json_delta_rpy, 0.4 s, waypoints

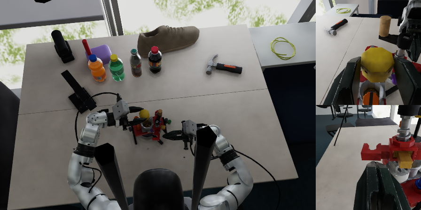R 285 -35 145, 5 99 -10, 100 -5 -1, 0. L 353 46 206, 19 -95 -25, -98 -19 -1, 36. Camera -27 12 1047, 44 -3 -90, -8 -100 -1

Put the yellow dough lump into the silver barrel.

{"right": {"position": {"x": 2.2, "y": -0.2, "z": 2.9}, "rotation": {"roll": 0.1, "pitch": -0.6, "yaw": 0.1}}, "left": {"position": {"x": 9.6, "y": -6.3, "z": -11.4}, "rotation": {"roll": 0.0, "pitch": 1.1, "yaw": -1.6}, "grip": 0.41}}
